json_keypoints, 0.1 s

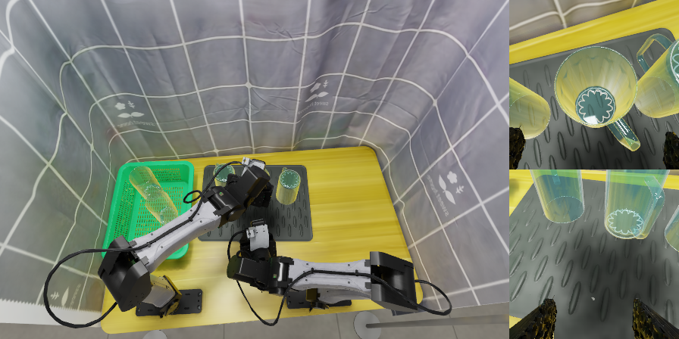R 177 -38 110, 84 14 -52, 15 -99 -2, 51. L 309 -41 181, 64 -23 -74, -34 -94 -1, 90. Camera -92 -31 992, 49 -2 -87, -4 -100 0
{"right": {"points": [76.3, -55.0, 173.1, 171.5, -2.7, 111.0, 182.4, -72.7, 109.4]}, "left": {"points": [233.0, -14.0, 269.1, 290.8, -92.8, 180.4, 328.1, 10.3, 181.0]}}

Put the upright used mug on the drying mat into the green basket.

{"right": {"points": [76.3, -55.0, 173.2, 171.5, -2.9, 111.0, 182.4, -72.5, 109.4]}, "left": {"points": [238.0, -18.8, 261.7, 300.1, -97.8, 176.0, 335.8, 6.5, 176.7]}}
